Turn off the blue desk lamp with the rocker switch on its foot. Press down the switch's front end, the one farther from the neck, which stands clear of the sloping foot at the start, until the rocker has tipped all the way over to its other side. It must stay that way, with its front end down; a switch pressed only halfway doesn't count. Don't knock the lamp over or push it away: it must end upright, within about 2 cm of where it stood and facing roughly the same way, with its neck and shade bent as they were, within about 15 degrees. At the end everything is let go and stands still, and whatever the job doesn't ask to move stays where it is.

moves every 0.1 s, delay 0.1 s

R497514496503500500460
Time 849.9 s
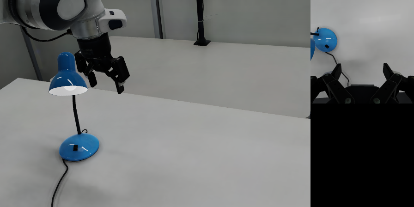C533 R453616447502600509585503447090e383559343

R494528492505499500460
R494528491505499500460
R488534488506498500460
R484535487508498500460
R479539486509498500460
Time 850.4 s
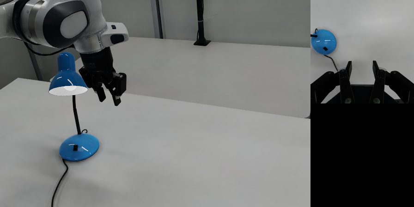C533 R453626448502599513585505447045e381558341

R481532485508498500461
R478532489508498500476
R474531494509498500489
R471535498510497500500
R474528497508497500500
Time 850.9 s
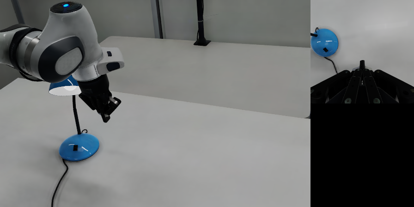C533 R447640447502598522585510449000e377556336

R472527500508497499500
R470526504508498499500
R466528508509498499500
R471522506508498499500
R471521507508498499500
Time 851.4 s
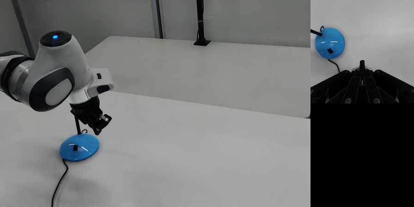C533 R437652451501595530586514451000e375556335

R471520510508498499500
R467522513509497500500
R472518511507497500500
R472520514507497499500
R473521518508498499500
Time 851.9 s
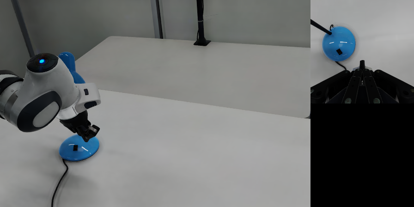C533 R427660456500592539587519454000e374556336

R470524522509498499500
R475520518507498500500
R478519517505498499500
R482516516504498499500
R483514515503499499500
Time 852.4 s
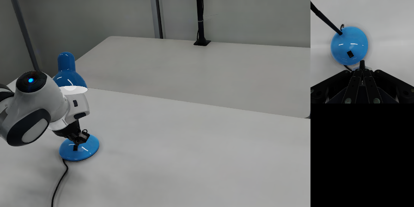C533 R417668463500589546587522457000e374557340

R484512514
R489509510
R491507509
R493505508
R493504509
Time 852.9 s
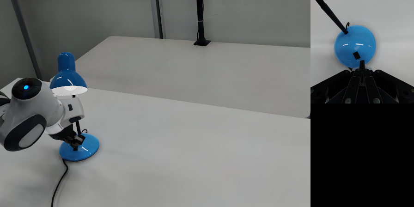C533 R412672467500588547589522459000e376558344

R493504509
R493504510
R495502508
R496502509
R496502509
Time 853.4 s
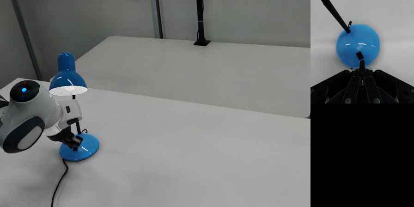C533 R409674468500588548588522459000e376558346

R497501508
R498500507
R499499506
R500499505
R500499504
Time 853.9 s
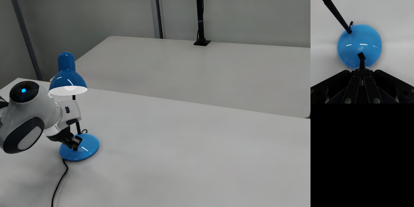C533 R408675470500588548588523458000e376559347

R500500502
hold
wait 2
R500502503
R500504505
R500504505
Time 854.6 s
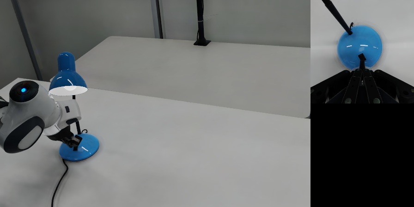C533 R408675470500588548588523458000e377559348

R500506506
R501506506
R501505505
R501506505
R500507505
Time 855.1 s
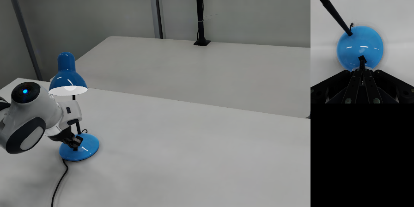C533 R408677472500588548588523458000e378560350

R500508505
R500510504
R500507503
R500507503
R500506503
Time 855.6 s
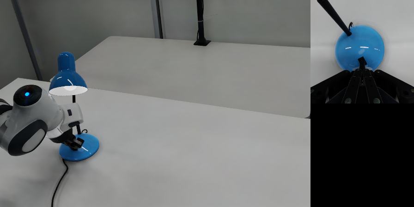C533 R408680473501588548588523458000e379561352

R500507502
R501508502
R501509501
R501511501
R500512500
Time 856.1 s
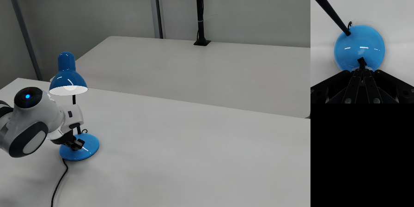C533 R408681474501587548588522458000e379561354

R500500500500500500500
R500500500
hold
hold
R500491496
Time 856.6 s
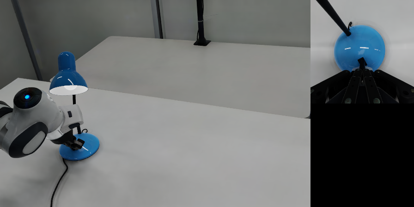C533 R408681474501587549588522458000e379561354

R501482493
R494471487500500500540
R486462479499500500540
R476455471499500501540
R470452462498500501540
R472460461498500500540
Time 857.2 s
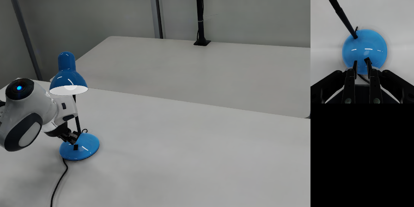C533 R405672474501587550588523458032e376559348

R477470463498500500540
R485483470498500500540
R492493477498500500527
R496499483498500500514
R498501486
